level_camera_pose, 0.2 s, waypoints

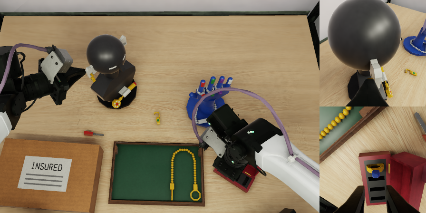R 191 790 180, 2 100 3, 62 -4 78, 24. L -198 658 382, 74 40 53, 59 -1 -81, 0. Camera 871, 1 92 40, 100 -1 0
R548697295502600503562496578024 L450664345574540553559499419000

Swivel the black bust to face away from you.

L455662345559538571578499437000
